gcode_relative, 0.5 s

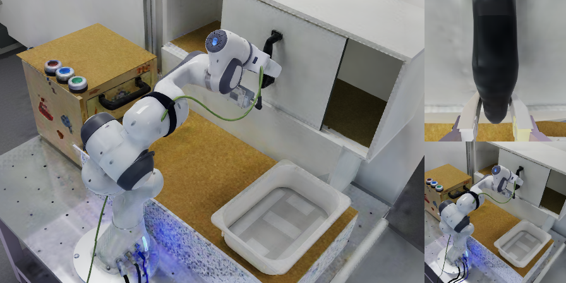R 544 -125 409, 82 0 -58, 0 -100 0, 29. Camera -621 -871 1247, 58 48 -66, 67 -74 5

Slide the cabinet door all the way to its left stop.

G91 G1 X-0.2 Y63.7 Z1.1 A0.0 B0.0 C0.0 S0.0
